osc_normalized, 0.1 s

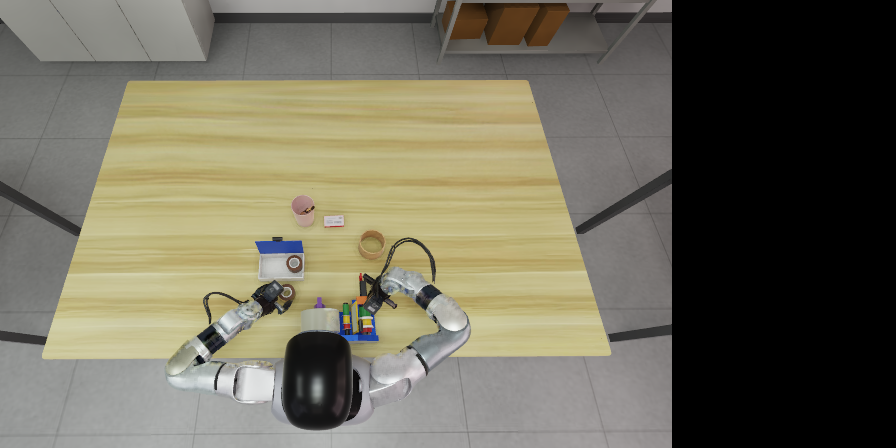R 227 -129 65, -9 31 -95, -51 -83 -23, 0. L 240 137 58, 51 -41 -76, 64 77 1, 69. Camera 14 -26 1101, 40 0 -92, 0 -100 0

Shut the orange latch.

[-0.002, 0.007, 0.019, 0.007, 0.002, 0.005, 1.00, 0.000, 0.000, 0.000, 0.000, 0.000, 0.000, -0.65]
